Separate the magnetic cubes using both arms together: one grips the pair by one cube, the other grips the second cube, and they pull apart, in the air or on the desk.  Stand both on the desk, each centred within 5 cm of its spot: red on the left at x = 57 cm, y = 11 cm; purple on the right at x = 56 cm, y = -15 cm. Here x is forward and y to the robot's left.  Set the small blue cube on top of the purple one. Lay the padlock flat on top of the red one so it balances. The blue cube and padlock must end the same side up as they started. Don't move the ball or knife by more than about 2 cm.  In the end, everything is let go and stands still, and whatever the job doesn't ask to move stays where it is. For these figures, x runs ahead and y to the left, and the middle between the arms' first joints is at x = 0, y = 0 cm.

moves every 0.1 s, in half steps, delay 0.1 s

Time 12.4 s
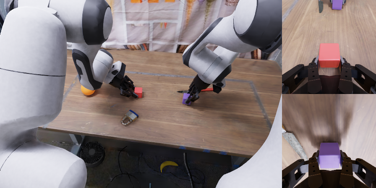C545 R559669412467594507477499403039e567528327 L493671425575566495494500400039e455538352

R502504501 L501496498
L501496498
L501496496
L501496496
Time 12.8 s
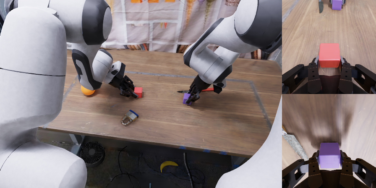C545 R559670413466594507477499403039e567529327 L493671425575566495494500400039e454538352

L501496498
L501496498
L501496498
L501496498
L501496498
L501496498
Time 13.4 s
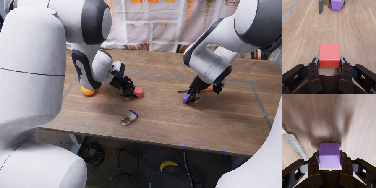C545 R559670413466594507477499403039e567529327 L493671425576565495494500400039e454538353

L499498498
hold
hold
hold
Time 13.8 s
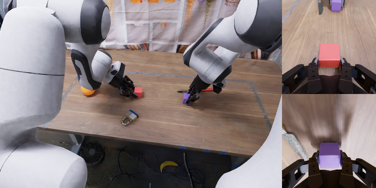C545 R559670413466594507477499403039e567529327 L493671425576564495493500400039e453538353

hold
hold
R502500499500502500533 L499500498500500500533
R502500499500502500533 L499498498500500500533
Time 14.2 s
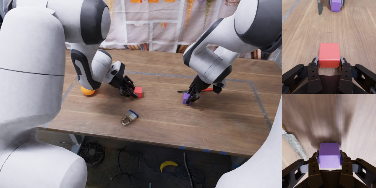C545 R559670413466594507477499403039e567529327 L493671425576564494493499400039e453538353

R502500499500502500533 L499498498500500500533
R500498500500502500525 L499498498500500500526
R500486500500502500516 L494486500500500506518
R498472501500502500508 L487476500501500512509
